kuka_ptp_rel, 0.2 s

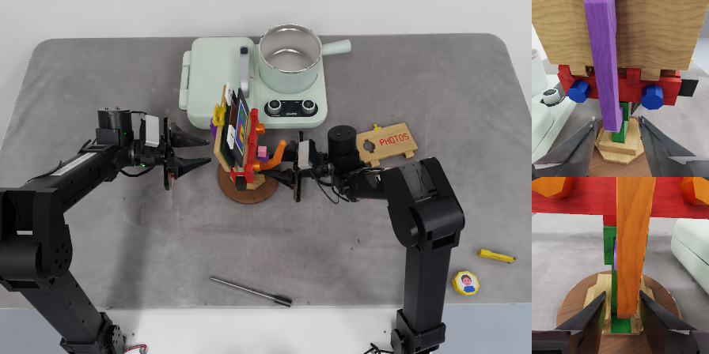R joints 15 122 59 37 -68 -28, 391 -20 59, 9 97 -21, 100 -8 3, 29. L joints -3 108 63 -4 78 48, 386 114 141, 11 -98 -17, -99 -11 1, 36. Camera -12 -12 873, 42 -1 -91, -1 -100 0

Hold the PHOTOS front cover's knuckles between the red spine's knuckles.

R: PTP_REL {A1 0.00, A2 0.02, A3 0.02, A4 0.00, A5 0.09, A6 0.00}
R: GRIP(28.8)
L: GRIP(36.5)
